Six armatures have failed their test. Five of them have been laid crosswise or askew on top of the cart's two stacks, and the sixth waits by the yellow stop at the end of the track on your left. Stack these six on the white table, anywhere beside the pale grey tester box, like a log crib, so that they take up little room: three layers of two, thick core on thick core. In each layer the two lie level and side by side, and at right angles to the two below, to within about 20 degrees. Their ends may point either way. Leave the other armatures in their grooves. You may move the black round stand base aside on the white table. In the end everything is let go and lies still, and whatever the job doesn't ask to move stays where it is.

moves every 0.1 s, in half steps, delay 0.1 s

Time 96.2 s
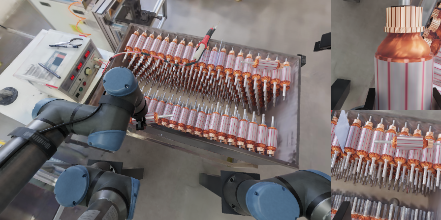C570 R597580320505586551600499490087 L463658300501600501491499600048

L349490506498504501490
L348490504
L350490503497504499490
L350490503499504498490
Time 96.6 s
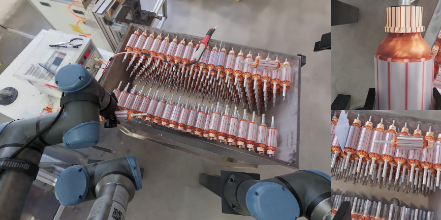C570 R597580320505586551600499490087 L436656301500600500493500600048

L350492503499506498490
L350490503500508500490
L351490500498510501490
L349492497498512501490
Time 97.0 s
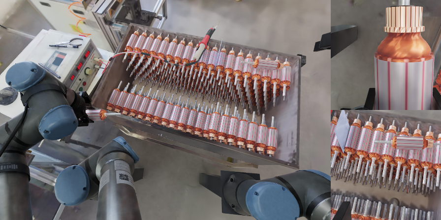C570 R597580320505586551600499490087 L406653302500600500499500600048

L349496492499514498490
L348496491499518498490
L349498488499522498490
L350500485500524500490
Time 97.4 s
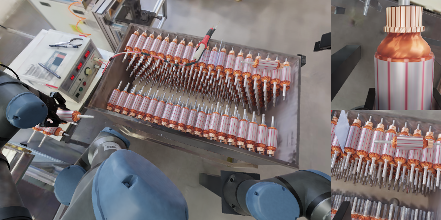C570 R597580320505586551600499490087 L382652301501600500509500600048

L350502481500526500490
L353502482499526498490
L370506485499524498490
L386512486499520498490
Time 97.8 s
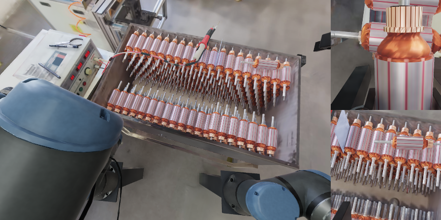C570 R597580320505586551600499490087 L353653297501600500526500597048

L418530489498514501490
L437546496498510501490
L467550500
L480544500
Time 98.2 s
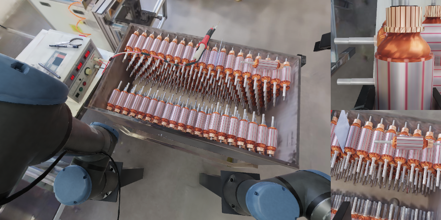C570 R597580320505586551600499490087 L342659297500600500532500595048

L496524500
L499514498
L504504498
L504504498
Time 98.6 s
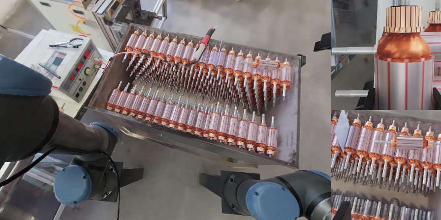C570 R597580320505586551600499490087 L342661297500600500532500595048

L502504499
L502504499
L502504499
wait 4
L502516499
L502534499
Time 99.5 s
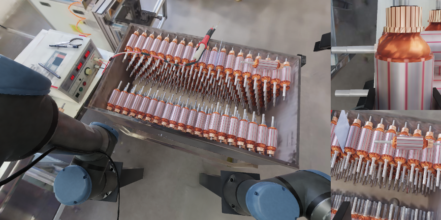C570 R597580320505586551600499490087 L342663296501600499532500595048

L500544500
L498542501
L498534501
L500528500
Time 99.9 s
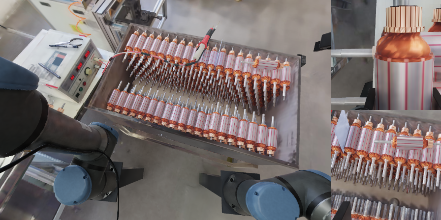C570 R597580320505586551600499490087 L342670296501600499532500595048

L500514500
L500506500
L498500501503500501514
L498500501503500501506
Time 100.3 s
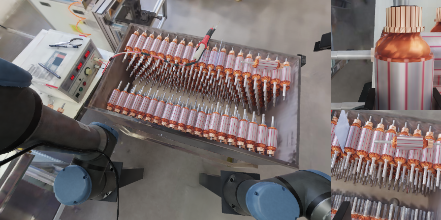C570 R597580320505586551600499490087 L342672296501600500532500595049

L500500500503500501506
hold
hold
hold
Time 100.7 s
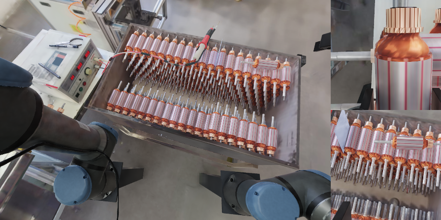C570 R597580320505586551600499490087 L342671297500600500532500595054

hold
L500486500
L500472500
L502446499
L506434499
